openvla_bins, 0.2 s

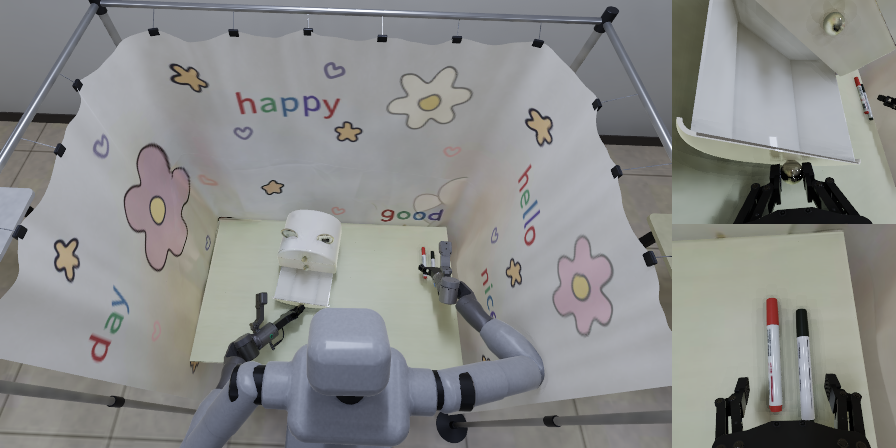R 379 169 1466, 3 -19 98, 100 7 -2, 71. L -136 318 1400, 62 -36 70, 64 -28 -71, 21. Camera 1427, 1 -49 -87

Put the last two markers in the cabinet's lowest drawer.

129 129 129 127 129 127 254 128 128 128 128 128 128 47
